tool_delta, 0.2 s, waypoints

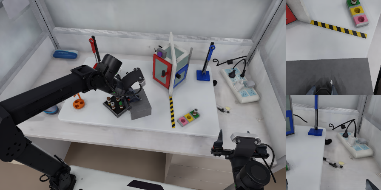R 316 608 300, 17 9 98, 98 -10 -16, 88. L -37 572 443, 63 75 20, 30 0 -95, 17. Camera 710, -2 78 62, 100 2 0

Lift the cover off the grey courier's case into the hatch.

R500500500 L518520516489501513483
